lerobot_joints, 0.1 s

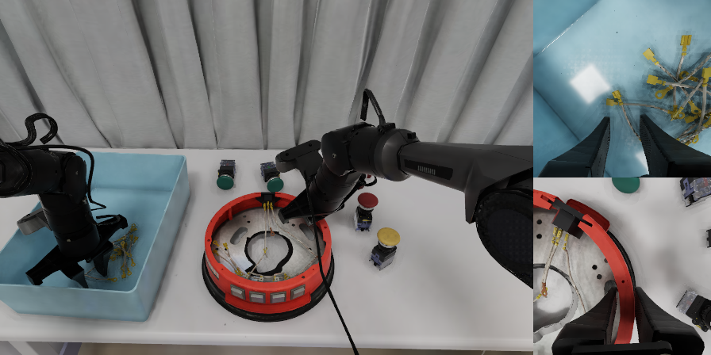R joints 24 124 -90 -1 42 -5, 452 -102 62, 32 12 -94, 47 -88 5, 18. L joints -4 119 -75 3 57 -62, 355 284 18, -9 6 -99, 82 -57 -11, 30. Camera -2 -16 552, 75 0 -66, -1 -100 -1
{"right_j1.pos": 23.8, "right_j2.pos": 124.0, "right_j3.pos": -89.6, "right_j4.pos": -0.9, "right_j5.pos": 41.5, "right_j6.pos": -4.9, "right_grip.pos": 18, "left_j1.pos": -3.7, "left_j2.pos": 119.5, "left_j3.pos": -74.6, "left_j4.pos": 2.8, "left_j5.pos": 57.0, "left_j6.pos": -61.6, "left_grip.pos": 29}

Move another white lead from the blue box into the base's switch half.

{"right_j1.pos": 23.7, "right_j2.pos": 124.5, "right_j3.pos": -89.5, "right_j4.pos": -0.5, "right_j5.pos": 42.2, "right_j6.pos": -3.9, "right_grip.pos": 13, "left_j1.pos": -3.2, "left_j2.pos": 120.1, "left_j3.pos": -74.1, "left_j4.pos": 1.8, "left_j5.pos": 54.7, "left_j6.pos": -61.6, "left_grip.pos": 30}
